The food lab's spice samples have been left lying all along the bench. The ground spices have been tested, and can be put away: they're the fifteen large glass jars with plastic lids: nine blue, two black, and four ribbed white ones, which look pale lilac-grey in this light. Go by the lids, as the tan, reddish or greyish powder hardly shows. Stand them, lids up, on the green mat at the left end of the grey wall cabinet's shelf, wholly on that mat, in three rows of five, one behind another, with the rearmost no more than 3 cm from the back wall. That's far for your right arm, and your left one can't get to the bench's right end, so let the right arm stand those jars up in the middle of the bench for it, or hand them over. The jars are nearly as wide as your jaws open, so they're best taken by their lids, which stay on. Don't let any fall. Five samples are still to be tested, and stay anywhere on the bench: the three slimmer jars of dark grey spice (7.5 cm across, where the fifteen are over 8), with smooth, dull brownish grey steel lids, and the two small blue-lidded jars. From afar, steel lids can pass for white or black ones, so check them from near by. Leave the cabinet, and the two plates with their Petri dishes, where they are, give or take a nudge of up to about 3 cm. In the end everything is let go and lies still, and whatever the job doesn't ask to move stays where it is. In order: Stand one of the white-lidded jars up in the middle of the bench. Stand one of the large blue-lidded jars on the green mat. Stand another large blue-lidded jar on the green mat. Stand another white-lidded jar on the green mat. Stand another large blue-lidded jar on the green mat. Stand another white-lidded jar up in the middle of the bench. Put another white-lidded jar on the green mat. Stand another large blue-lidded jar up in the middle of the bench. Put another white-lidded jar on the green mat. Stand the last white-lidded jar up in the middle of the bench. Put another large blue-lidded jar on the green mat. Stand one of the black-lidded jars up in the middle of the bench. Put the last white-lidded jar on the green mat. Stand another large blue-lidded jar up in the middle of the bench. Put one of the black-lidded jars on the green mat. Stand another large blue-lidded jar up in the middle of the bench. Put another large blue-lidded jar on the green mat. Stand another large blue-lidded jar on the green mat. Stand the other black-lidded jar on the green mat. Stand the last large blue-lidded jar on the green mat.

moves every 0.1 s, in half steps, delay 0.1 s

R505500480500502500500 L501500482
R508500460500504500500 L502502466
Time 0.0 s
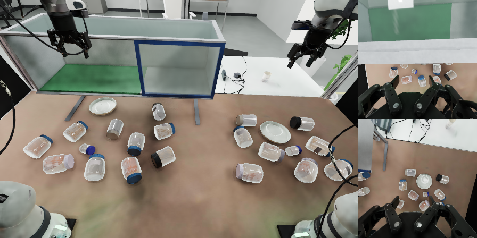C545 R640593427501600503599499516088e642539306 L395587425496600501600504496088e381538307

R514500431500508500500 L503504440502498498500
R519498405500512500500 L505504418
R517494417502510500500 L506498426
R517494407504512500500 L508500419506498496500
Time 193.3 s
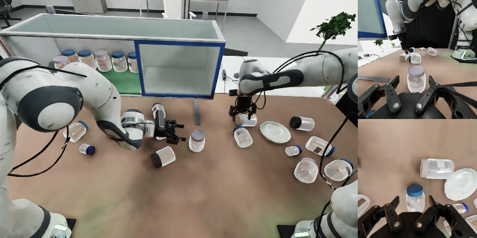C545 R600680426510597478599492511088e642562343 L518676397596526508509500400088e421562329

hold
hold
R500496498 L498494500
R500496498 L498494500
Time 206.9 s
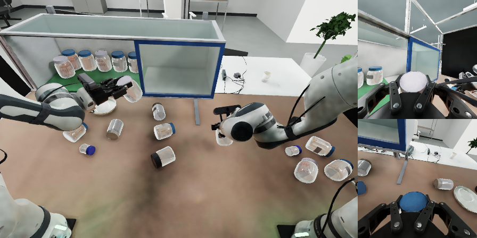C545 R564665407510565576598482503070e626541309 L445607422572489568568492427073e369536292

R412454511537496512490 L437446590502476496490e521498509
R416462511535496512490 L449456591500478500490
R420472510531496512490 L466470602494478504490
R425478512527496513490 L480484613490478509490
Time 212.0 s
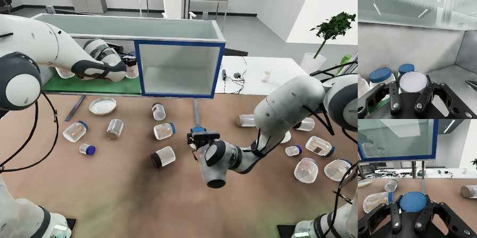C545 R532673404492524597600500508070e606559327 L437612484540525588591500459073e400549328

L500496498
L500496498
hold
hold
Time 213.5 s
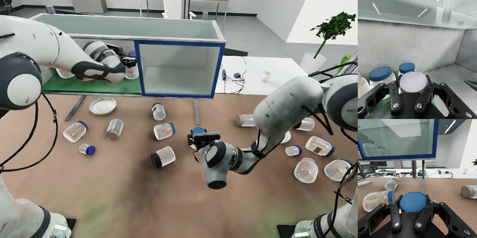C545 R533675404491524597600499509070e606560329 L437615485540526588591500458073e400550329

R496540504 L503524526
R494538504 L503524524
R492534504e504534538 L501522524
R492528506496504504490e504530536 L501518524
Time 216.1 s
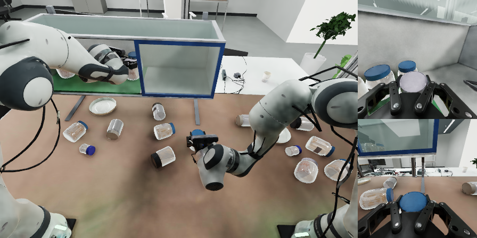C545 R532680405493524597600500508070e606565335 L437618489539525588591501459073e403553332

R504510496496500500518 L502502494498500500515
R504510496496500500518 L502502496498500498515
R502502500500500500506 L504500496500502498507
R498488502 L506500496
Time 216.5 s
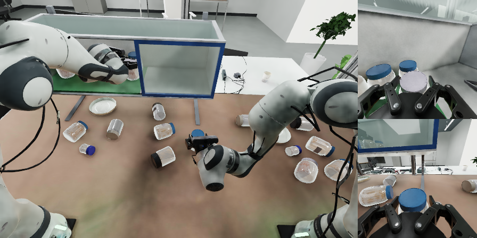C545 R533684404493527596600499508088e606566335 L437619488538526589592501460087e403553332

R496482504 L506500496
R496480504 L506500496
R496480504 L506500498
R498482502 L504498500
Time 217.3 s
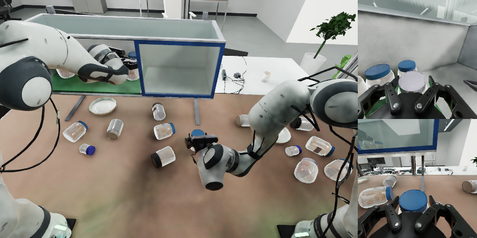C545 R532681405493525596600500508088e606565335 L437619488539526588591500459087e402552331

R506464468 L484492469
R512450455 L479488455
R519436445 L473482437
R527426438498506498500e535436446 L468478424
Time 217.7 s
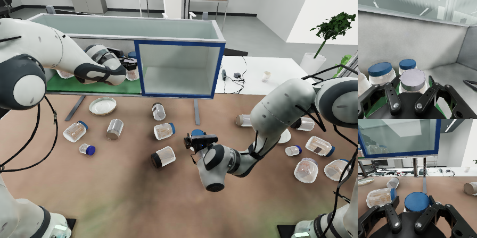C545 R530676400490524597599501510088e608562331 L435618483540526588591499459087e400549328

R539430440494508496500e541432442 L468478420
R551438447490510497500 L472482419
R578454458482516495500 L485492417502504500500
R596466463474520493500 L499504412502508500500
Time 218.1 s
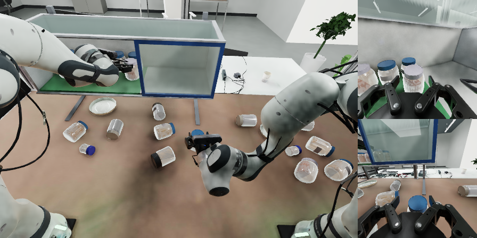C545 R535666392494529596600500506088e613552323 L432617470541527587591499458087e393543319

R581476474480516495500 L502506436502508500500
R587480479478516497500 L509512437504510500500
R595490481474518497500 L517514437504512502500
R599496481472520498500 L521518437504512502500
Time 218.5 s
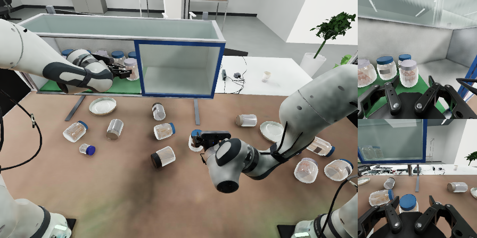C545 R544664390500538592600499501088e619546314 L433619461545526585589498454087e389540314

R603494484470522500500 L528520432502516502500
R605492484470522500500 L534520432502516502500
R605492482470522502500 L540520432504518502500
R607492484472522502500 L544522433504520502500
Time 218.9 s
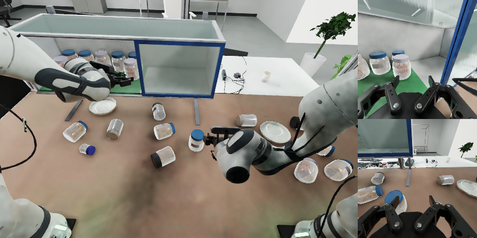C545 R559665388509553585600496492088e624540303 L439624451552526582585496448087e386539310

R607492486472522504500 L547522437504520504500
R605494486472524504500 L547524439502520504500
R604494488472524506500 L549524443502520504500
R600494489472524508500 L553524445502520504500
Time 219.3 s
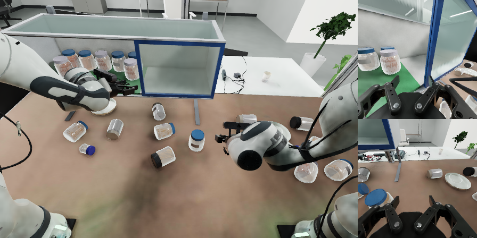C545 R575667387518564574598493483088e627537292 L446630441559526576580496440087e385538308

R598494491470522510500 L553524447502520504500
R568492492480516509500 L536514466504514504500
R566490492480516509500 L538514468504514504500
R570494490479518511500 L540518468504516504500
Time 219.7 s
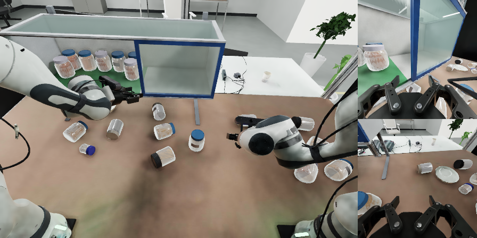C545 R588668386523574564597492475088e629536285 L454635433565526571574495433087e386538307

R582496489475520511500 L550524461504520504500
R562492495483516511500 L539520474502516504500
R564492494483516511500 L541524476502514504500
R566494490481518513500 L547530477502516504500
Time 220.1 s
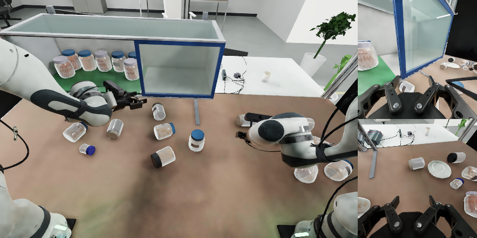C545 R600669385526581552594490469088e632536282 L460638426571525566569495428087e387538307

R578496490477520513500 L557538473502518504500
R558492491485516513500 L545536483502514506500
R557494489485514513500 L549542487502516506500
R559496487483516515500 L553544489502516506500
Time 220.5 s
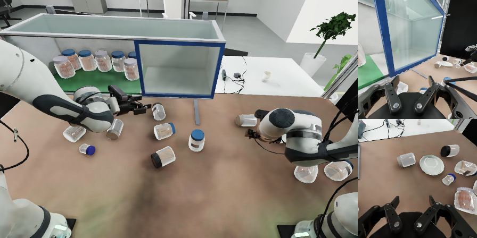C545 R612670384527587541592489462088e635536280 L467641420576525560563494423087e389539308

R573498486479518517500 L563550484502520506500
R556494491485514515500 L550544493502516508500
R557494489485514513500 L554548493502516508500
R561496485483516515500 L558548495502516506500
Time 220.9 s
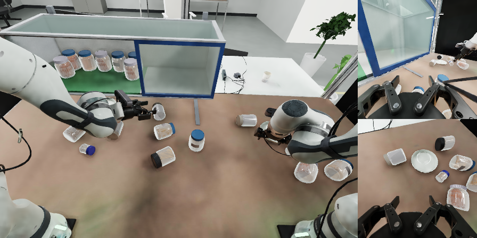C545 R624671383525592530590490457088e638535279 L475646414580525554557494418087e393540310

R573498482479518515500 L568550494504518506500
R557496487483516513500 L556544503504514506500e562526529
R559498485483516513500 L560548505504516508500e568528530
R561500485481516515500 L564552504504518508500
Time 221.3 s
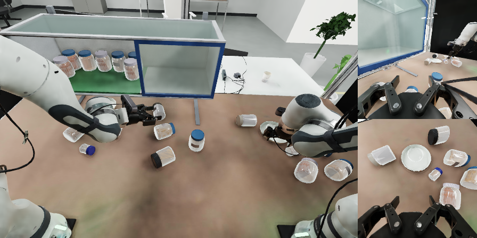C545 R635672381522596519587490452088e642535279 L483650409584524548551495414087e397541312

R571500482479518517500 L570556500504520508500
R554496491483514515500 L555548511502514508500
R556498493483514515500 L555552509502514506500
R558500493481516517500 L562552505502516506500
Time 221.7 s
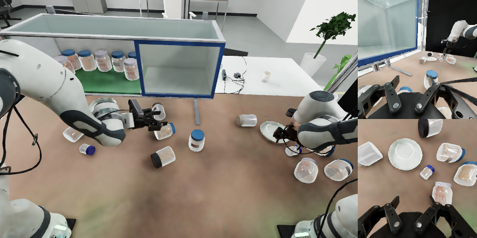C545 R646674377517598509584490447088e645535280 L491655406588525542544496410087e404544314

R570506490479518519500 L572556498502520506500
R554504497483514517500 L560550503502516506500
R558510499483514517500 L562554503502516506500e573544522
R564516498481516517500 L564558500502518506500e575548520
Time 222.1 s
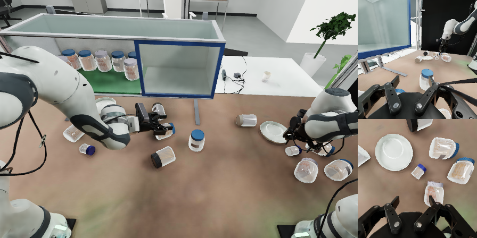C545 R656674374510599500582491443088e647536280 L498660402591524535537497407087e410547316

R578522496477518519500 L572562494502520506500
R564520502481514515500 L558556503502516506500
R568522504481514515500 L556556505502514506500
R562522505483514515500 L552552507500514506500
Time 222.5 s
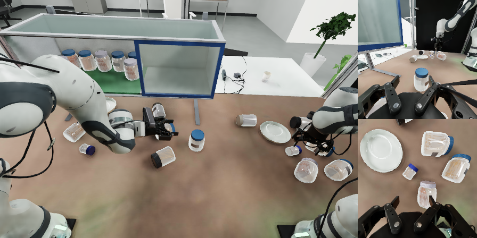C545 R667676371502600490579492439088e649536285 L507666397593524527529498404087e417552318

R562522503483514517500 L550548505500514506500
R558520503485514515500 L548546505500514506500e560546507
R548516507487512513500 L542542508500512504500e556544503
R538514508489510511500 L537540510500510504500
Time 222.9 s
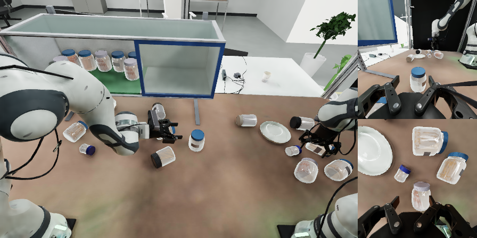C545 R674677369496599485577493436088e650536289 L512669395594524523524499403087e421555318

R531514510490510509500 L533540512500508506500
R529512510492508508500 L527536515500506506500
R527512511492508508500 L525532517500506506500
R527510511492508508500 L523530517500506504500e542534498
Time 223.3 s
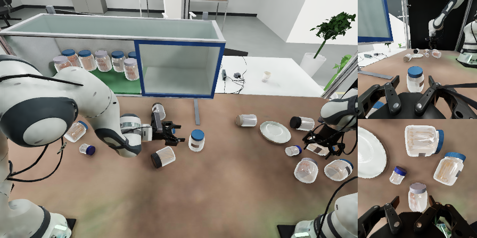C545 R678678368493598482576493435088e651537293 L515671394595524520521500402087e425557318

R527510511492508508500 L523530515500506504500e544536496
R525510511494508508500 L523532515500506504500
R521510513494508508500 L521532515500506506500
R515508513496508506500 L517528519500504506500
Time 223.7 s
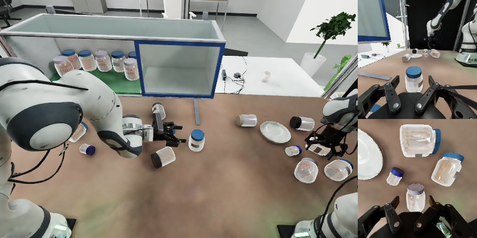C545 R681679367491597479575493434088e651537296 L517672392595524518519500402087e427558317

R511506515496506504500 L513524523
R507506516498506504500 L509520524
R507506514498506504500 L509520522
R507506514498506504500 L509522522
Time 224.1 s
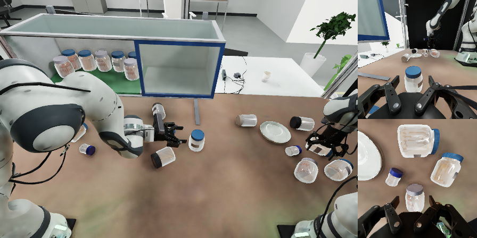C545 R681679367490597479575493434088e651537297 L517673393595524518519500402087e428560317

R507506512498504504500 L509522518
R507506510 L509518512
R504504506 L504512506
L502504500
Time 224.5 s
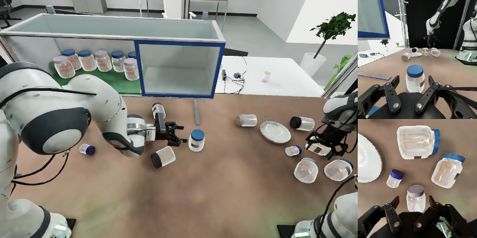C545 R682680369488597479574494433088e651538299 L519675395595526517517500402087e430562318

hold
R496496498 L496494498
R496496498 L496494498
R496496498 L496494498
R496496498 L496494498
R496496498 L496494498
R496496498 L496494498
R496496498 L496494498
R496496498 L496494498
R496496498 L496494496
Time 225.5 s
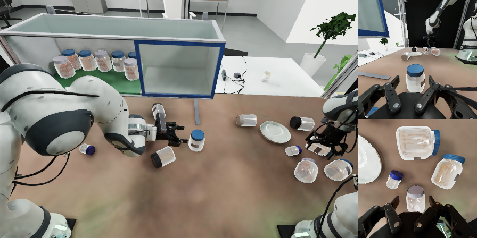C545 R682680369488597478574494433088e651538301 L519676396595526517517500402087e431562318

R496496498 L496496496
R496496498 L496498496
R496496498 L498500496
R496498496
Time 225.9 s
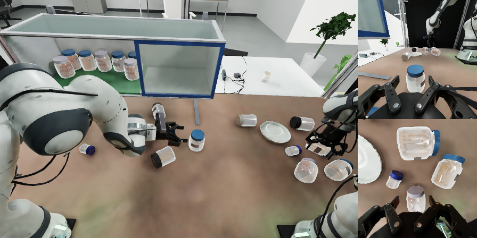C545 R682680369488597479574494433088e651538300 L518675396595526517518500402087e431562317

R498500496
hold
hold
hold
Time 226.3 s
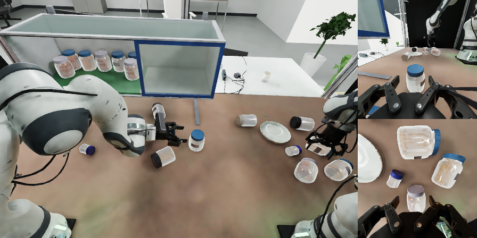C545 R682680369488597479574494433088e651538300 L518675396595526517518500402087e430562317

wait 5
R498524496 L524506507
R495550490 L551514511
R493572486 L573520518
R495582484 L582526526
R499582488 L578536532
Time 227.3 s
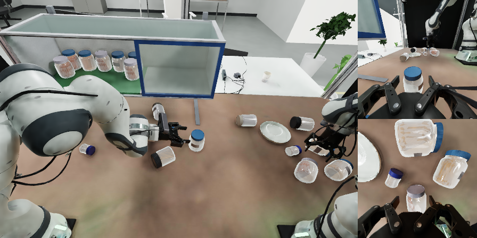C545 R680685366487597481573497432088e651538301 L525674394595526515516501401087e432563317

R502574492496500496500 L568542534e558566501
R502566498496498496500 L560544533e556566499
R502556500 L552542529
R502548500 L546536528
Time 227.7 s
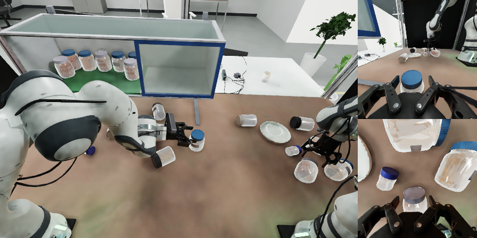C545 R679693365487597480573496432088e651540307 L532677396595526515515500401087e435567317

R502538502 L533528526
R502534502 L529526526
R502534502 L527524525500494500500
R502536500 L529526522500494498500
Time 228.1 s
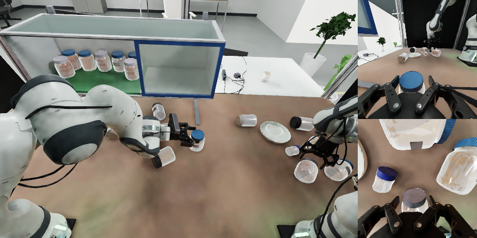C545 R679695364488597480573495432088e650541310 L535677397595526515515500401087e438570318

R504534500 L527526521
R504534500 L525528519
R504532500 L523528519
R504530500 L521526519e532538490
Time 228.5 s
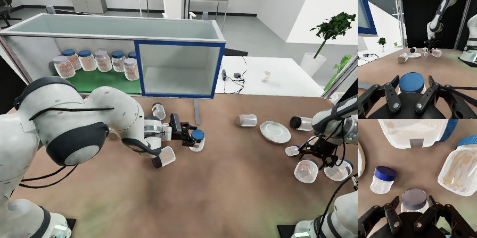C545 R679697364488597480573495432088e650541311 L537678397595526515516501401087e439571317

R506528500 L521526517e530536490
R506524502 L519524517
R506522502 L517524515
R506522502 L515522517
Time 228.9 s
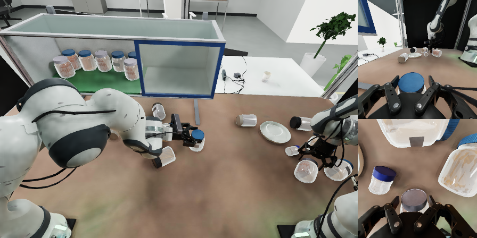C545 R679698364488597480574495432088e650542313 L538678397595526515516500401087e440572317

R506522502 L513520519
R506520502 L513522513
R506516502 L510520507
R504508506 L504514504
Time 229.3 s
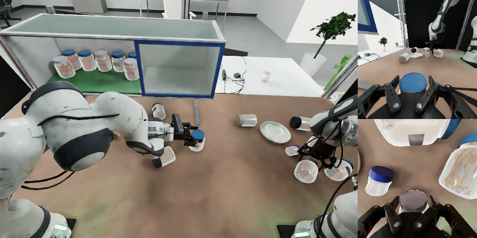C545 R679701363488597479574494433088e650542314 L539680399595525517518500402087e441574317

R504500508 L500506502
R502496508 L496496502
R500494504 L496492500
R498494500 L496492498
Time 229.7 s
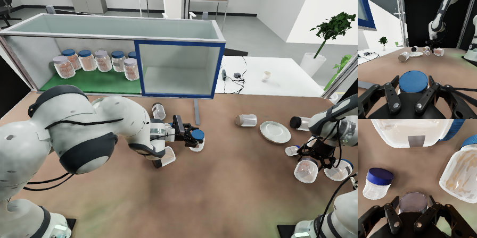C545 R680701365489597479574494433088e650543316 L540682400595526517518501402087e443576316

R498496496 L498492496
R498496496 L498492496
R498496496 L498492496
R496496496 L498492496
R496496498 L498492496
R498496498 L496494496
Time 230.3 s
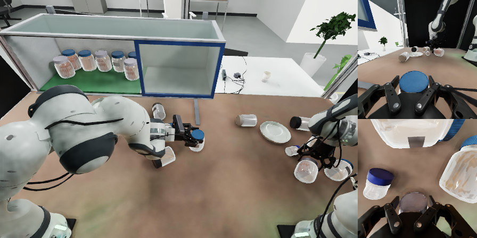C545 R680701364489597479574494433088e650543316 L540682400595526517518500402087e443576316

R498496500 L496496496
R498496500 L496498496
R498496500 L494500496
R498496500 L496500496
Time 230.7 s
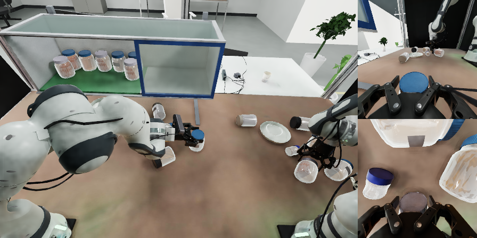C545 R680701364489597478574494433088e650543316 L540681400595525517518500402087e443576316

R498496500 L496500496
R498496500
R498496500
R498496500
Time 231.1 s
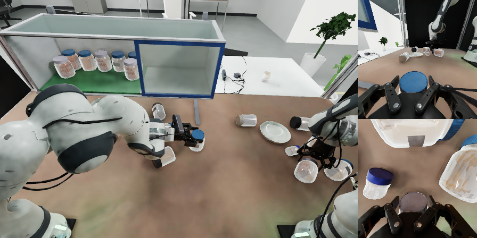C545 R680701364489597479574494433088e650543316 L539681399595525517518500402087e442575316

hold
hold
hold
R500500498500500500474 L500500502500500502474
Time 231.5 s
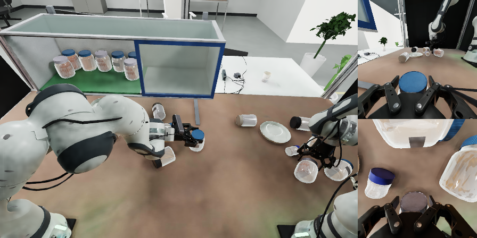C545 R679701364488597479574494433088e650543316 L539681399595525517518500402087e442575316

R500502498500500500474 L500500502500500502474
R500502498500500500477 L500500502500500502475
R500502496498500500490 L500502502500500502491
R500502496498500500490 L500502502500500502491
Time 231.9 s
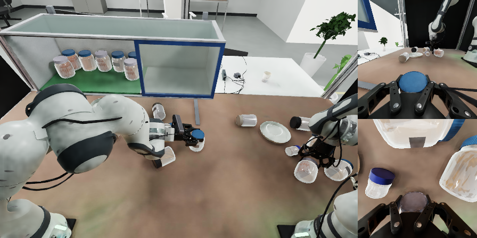C545 R679700364488597479574494433073e650543315 L539681399595525517518500402071e442575316

R500502496498500500490 L500502502500500502491
hold
hold
hold
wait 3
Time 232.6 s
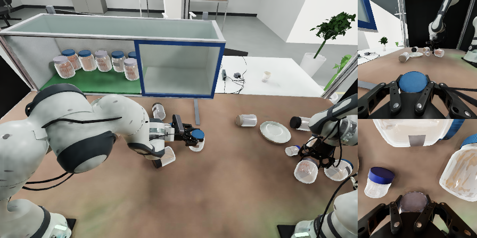C545 R679700364488597478574494433073e650543315 L539681399595526518518500402071e442575316

hold
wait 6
R502498500504500496490 L502494500
R500492500506500494490 L500488500
R498484498511500489490 L498474502
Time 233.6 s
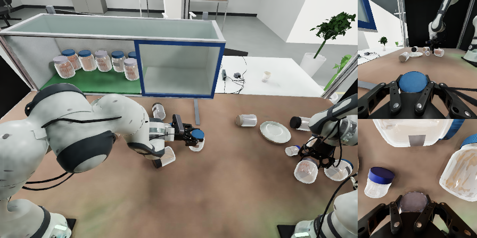C545 R679700364488597478574494433073e650542315 L539681399595526517518500402071e442575316

R496474496517500483490 L494460502500500496490
R492462492527498476490 L486442505498498494490
R483450491533498472490 L476426505495498490490
R473444487537498472490 L458412506493496486490
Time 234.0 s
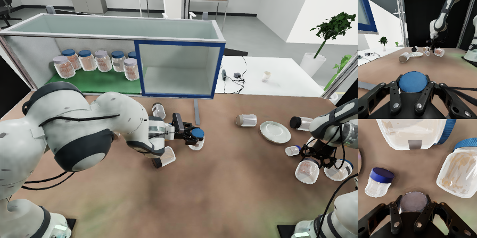C545 R681698363500599485574490433073e650540308 L539678401595527518518501402071e440572316

R465442486539498476490 L442404505493496482490
R463444488539500480490 L428402504493496478490
R467444490537500484490 L420402502491496474490
R476452497529500488490 L432418498493496476490
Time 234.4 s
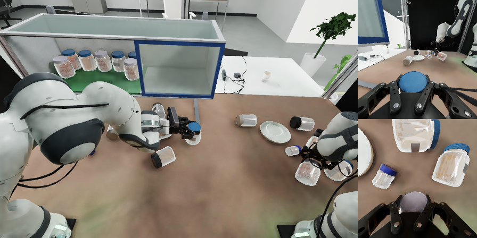C545 R678693361514599500574490433073e651537295 L531668404595522520521498402071e435566317

R478452501527500486490 L430420496493496474490
R478452507529498482490 L430418494493496474490
R478456509525500485490 L440426493495496476490
R473454516525498485490 L432420496495494476490
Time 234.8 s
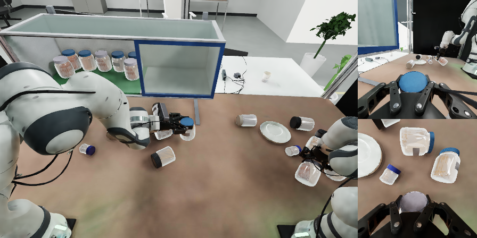C545 R675689360523597511574491433073e648536286 L520660406596514523524493403071e428560318

R467450526525498481490 L426416498495492474490
R470452530523498483490 L436422498497494476490
R460446542521496481490 L432418498497492476490
R455442555519496477490 L430414496499492476490
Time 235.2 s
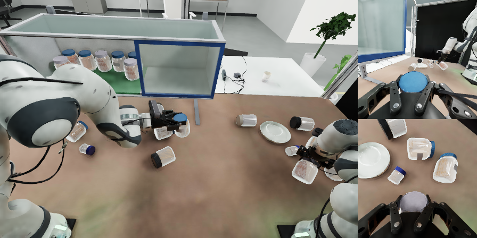C545 R671686363529594518574490433073e644535283 L512655407596509526527489404071e423556317

R455442557519494475490 L436416496499492476490
R448440571517494475490 L434416494501490478490
R446438581517492477490e489500481 L436416494501490478490
R443438591515492477490e494500496 L434414494503490478490
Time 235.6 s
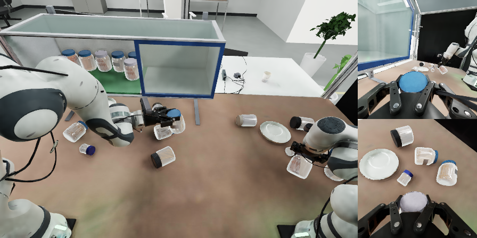C545 R665680369539589523574484435073e641535280 L504648408595504530531486406071e417552317

R452450575513496485490 L448424493503492480490
R446456575509496487490 L446424495505492480490
R442462577505498490490 L444424495505492482490
R435464586503498488490 L438420495505490480490
